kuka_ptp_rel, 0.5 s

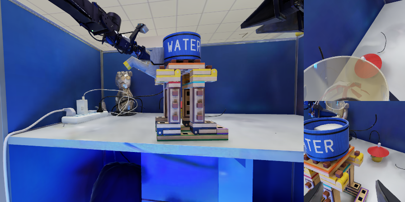R joints -14 27 26 -5 -43 -5, 258 -246 268, 88 47 -11, 47 -88 0, 56. L joints -21 129 127 -18 35 42, 567 -2 295, 52 -81 -28, -81 -36 -46, 78. Camera -54 -23 124, 100 1 -4, 1 -100 -1

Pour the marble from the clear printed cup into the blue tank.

R: PTP_REL {A1 0.09, A2 0.04, A3 -0.12, A4 -0.20, A5 0.47, A6 0.32}
R: GRIP(56.9)
L: PTP_REL {A1 -6.16, A2 -8.05, A3 1.19, A4 -14.46, A5 -4.21, A6 13.18}
L: GRIP(64.5)
